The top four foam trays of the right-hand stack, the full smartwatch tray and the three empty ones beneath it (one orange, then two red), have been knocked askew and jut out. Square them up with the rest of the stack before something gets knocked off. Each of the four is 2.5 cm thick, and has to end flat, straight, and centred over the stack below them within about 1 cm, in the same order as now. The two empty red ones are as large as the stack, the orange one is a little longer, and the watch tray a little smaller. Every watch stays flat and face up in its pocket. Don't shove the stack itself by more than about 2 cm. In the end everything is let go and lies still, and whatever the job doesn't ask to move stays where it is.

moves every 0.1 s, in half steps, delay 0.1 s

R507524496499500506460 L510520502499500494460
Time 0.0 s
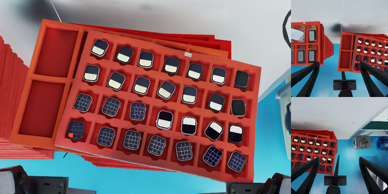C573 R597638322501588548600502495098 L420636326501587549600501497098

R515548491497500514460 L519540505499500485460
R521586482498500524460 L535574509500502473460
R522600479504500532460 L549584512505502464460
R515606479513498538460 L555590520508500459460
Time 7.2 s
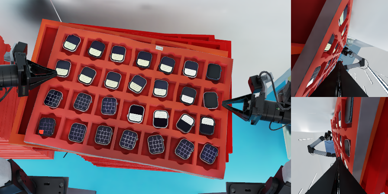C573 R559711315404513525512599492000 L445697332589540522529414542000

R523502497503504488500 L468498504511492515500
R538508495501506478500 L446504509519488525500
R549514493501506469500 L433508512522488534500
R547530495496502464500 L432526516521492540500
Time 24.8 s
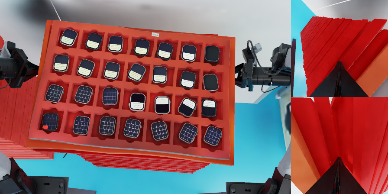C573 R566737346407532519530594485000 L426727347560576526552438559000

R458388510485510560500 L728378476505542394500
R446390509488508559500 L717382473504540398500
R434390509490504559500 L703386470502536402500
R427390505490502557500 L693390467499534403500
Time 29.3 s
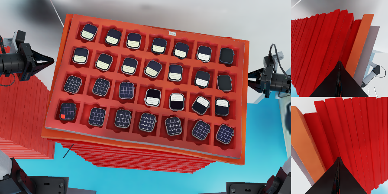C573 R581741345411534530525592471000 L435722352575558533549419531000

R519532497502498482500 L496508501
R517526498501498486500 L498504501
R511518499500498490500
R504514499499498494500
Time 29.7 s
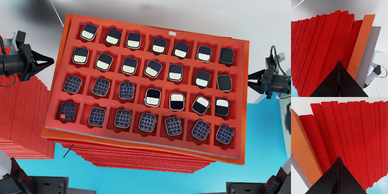C573 R584744344413539530531591472000 L434722352575558534550418529000

R502508500
R500504500
hold
hold
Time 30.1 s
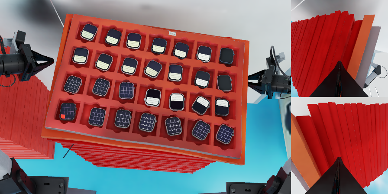C573 R584745345414541530533590473000 L434722352575558534550418529000

R497502497
R497502497
R497502497
R497502497
R497502497
R497500497
R497500497
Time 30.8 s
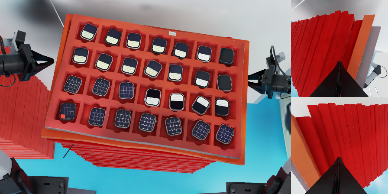C573 R584745345414541530533590473000 L434722352575558534550418529000

R496498499
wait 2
R499488487504496499500 L505498497504502499500
R500476473509492498500 L511496497507506496500
R497464460511486499500 L517496496512510493500
R501452453515484498500 L523492499517514490500
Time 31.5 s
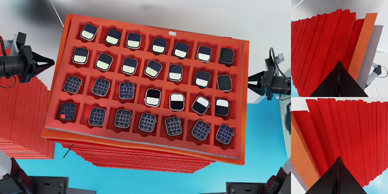C573 R583745341412540527533591475000 L434723351575558533550419529000

R502446457517482496500 L529494499519516488500
R499442461520480495500 L533492498520516486500
R494450474516482494500 L533490500517514488500
R488460481512484495500 L529488501513512489500
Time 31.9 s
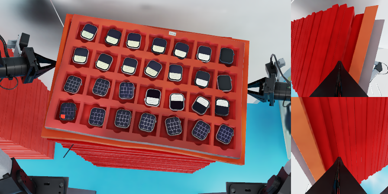C573 R582740335410537524533593483000 L437724351578554532549416522000

R493470488508490494500 L520488503510510492500
R498476493503492495500 L516488504510508492500
R502480499503494495500 L516488504508506492500
R503480503504496493500 L515488506508506492500
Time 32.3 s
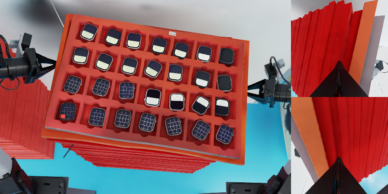C573 R581738333409536522533593485000 L438724351578553532549415520000

R505482505504496493500 L516488504508506492500
R505482505504496493500 L516488504506506491500
R505484505503498495500 L516488504506506491500
R501490502 L516488504506506493500
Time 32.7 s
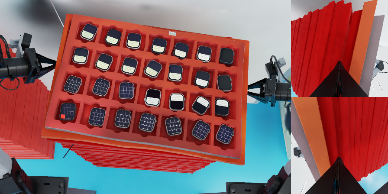C573 R582736334410538522536593488000 L438724351579553532549415519000

R499496498 L515488506506506493500
R497500495 L515488506506504493500
R497502495 L515488506506504493500
L515488506506504493500
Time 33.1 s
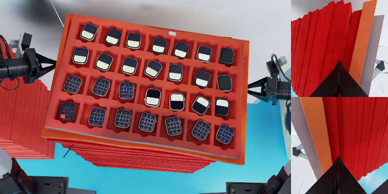C573 R582736333410538521536592488000 L438724351579553532549415519000

L516488504504504493500
L516488504504504493500
L503482505505500489500
L490478506506496485500
L493476504506496483500
L495478505505498487500
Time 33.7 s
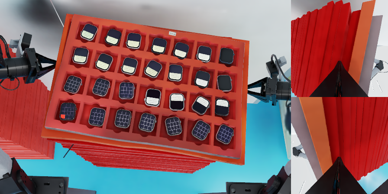C573 R582736333410538521536592488000 L439723351581549532546413518000

L501486504504500493500
L505494503502502499500
L507496504502504500500
L507500504503504503500
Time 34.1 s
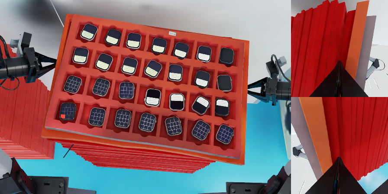C573 R582736333410538521536592488000 L439722351582547532544412517000

L505498503
L501498504
L497498505
L495498505
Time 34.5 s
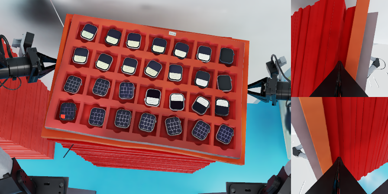C573 R582736333410538521536592488000 L441722351583547531544412516000

L495498505
L495498505
L495498505
L495498505
L495498505
L497498505
L497498505
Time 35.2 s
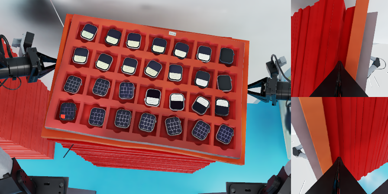C573 R582736333410538521536592488000 L441722351583547531544412515000

L497498503
L498500501
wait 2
R497504503503496497500 L502506500497500505500
R492508506506494493500 L504512499496502509500
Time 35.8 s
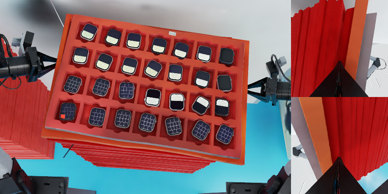C573 R582736333410538521536592488000 L440722351582547531545412515000

R486508507505492495500 L513510497496504507500
R484506504505492495500 L522506495497506505500
R479500501501494502500 L534502486495508497500
R469494499499494506500 L541498477490510489500
